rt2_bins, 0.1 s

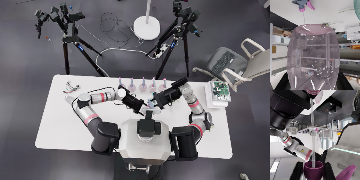R 210 -42 468, -40 83 -38, -90 -44 -2, 29. L 211 -15 273, -37 -83 -42, 91 -41 0, 70. Camera -6 52 1386, 32 2 -95, 5 -100 0

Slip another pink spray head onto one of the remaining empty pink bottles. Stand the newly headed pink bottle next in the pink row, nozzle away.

0 128 128 125 128 128 128 255 128 128 128 128 128 128 170
